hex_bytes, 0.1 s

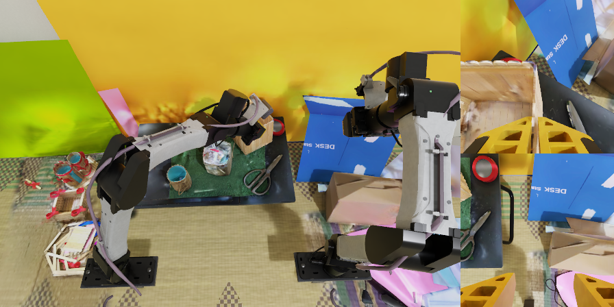R 321 529 429, 1 88 47, 100 -2 3, 43. L 91 674 548, 70 58 41, 52 -1 -86, 2. Camera 1021, -1 83 56, 100 1 0

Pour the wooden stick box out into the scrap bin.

8008008008008008008A17D580182880180A7FFFFF
